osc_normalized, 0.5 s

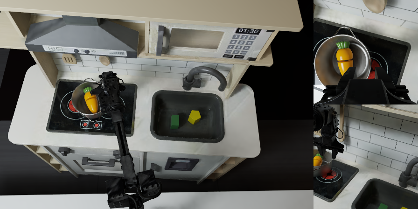R 393 115 88, 31 18 -93, 24 -96 -11, 31. Camera 0 0 843, 43 -5 -90, 0 -100 5

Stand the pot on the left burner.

[0.023, -0.029, -0.090, 0.039, 0.002, -0.019, -0.22]
